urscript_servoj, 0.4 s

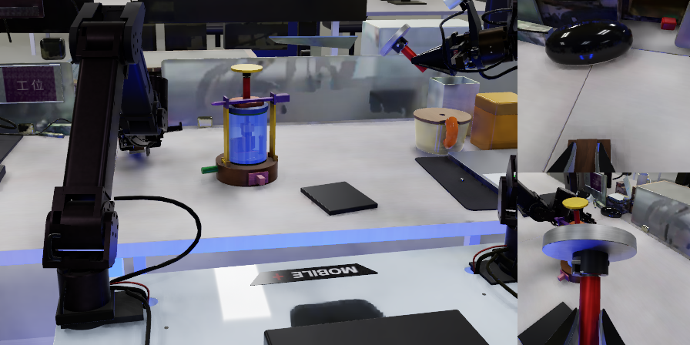R joints -26 58 48 -35 -72 -47, 276 -249 242, 59 76 -25, 79 -61 2, 14. L joints -13 129 80 27 -23 -9, 600 230 32, 89 19 -41, 20 -98 0, 13. Camera -726 238 437, 92 -19 -35, -20 -98 1
servoj([-0.4621, 1.0137, 0.8384, -0.6080, -1.2646, -0.8172]) # right
rq_move(215) # right
servoj([-0.2336, 2.2507, 1.3918, 0.4753, -0.4072, -0.1654]) # left
rq_move(216) # left

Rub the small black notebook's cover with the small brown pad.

rq_move(255) # right
servoj([-0.3138, 1.9446, 1.2673, 0.3101, -0.3722, -0.1400]) # left
rq_move(255) # left
